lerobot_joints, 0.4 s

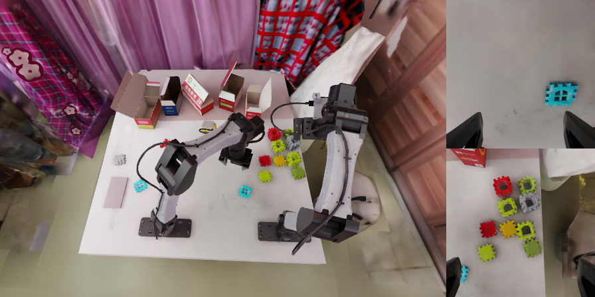R joints -12 78 98 -84 -5 -11, 278 -272 294, 44 1 -90, 2 -100 0, 98. L joints -47 113 96 -80 4 -31, 232 -31 106, -12 3 -99, -27 -96 0, 69. Camera -140 3 944, 47 1 -88, 4 -100 0
{"right_j1.pos": -11.8, "right_j2.pos": 78.0, "right_j3.pos": 97.6, "right_j4.pos": -83.8, "right_j5.pos": -5.3, "right_j6.pos": -11.4, "right_grip.pos": 100, "left_j1.pos": -46.8, "left_j2.pos": 112.8, "left_j3.pos": 96.4, "left_j4.pos": -79.5, "left_j5.pos": 3.7, "left_j6.pos": -30.6, "left_grip.pos": 71}

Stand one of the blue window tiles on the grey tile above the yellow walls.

{"right_j1.pos": -11.8, "right_j2.pos": 78.0, "right_j3.pos": 97.6, "right_j4.pos": -83.8, "right_j5.pos": -5.3, "right_j6.pos": -11.4, "right_grip.pos": 100, "left_j1.pos": -54.6, "left_j2.pos": 115.4, "left_j3.pos": 94.3, "left_j4.pos": -77.3, "left_j5.pos": 7.4, "left_j6.pos": -40.6, "left_grip.pos": 71}
